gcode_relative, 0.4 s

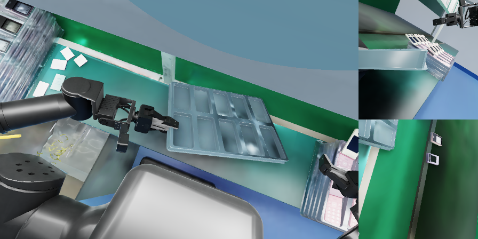R 356 -407 261, 77 21 -60, 26 -96 0, 107. L 269 87 196, 15 -95 -28, -52 17 -84, 16. Camera 162 23 850, 20 8 -98, 36 -93 0

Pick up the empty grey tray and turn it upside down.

T2 G91 G1 X0.2 Y0.1 Z-0.2 A-1.4 B44.6 C14.1 S0.0
